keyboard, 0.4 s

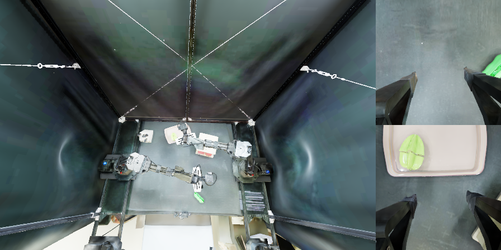R -4 1112 423, -19 89 42, 94 4 35, 60. L 124 1127 122, 44 90 5, 4 3 -100, 59. Camera 1241, 2 90 44, 100 -3 0

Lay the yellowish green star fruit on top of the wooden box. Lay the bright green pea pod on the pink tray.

R> a41 f16 s4 i6 e10 l1 L> a7 f2 s35 i1 e16 j4
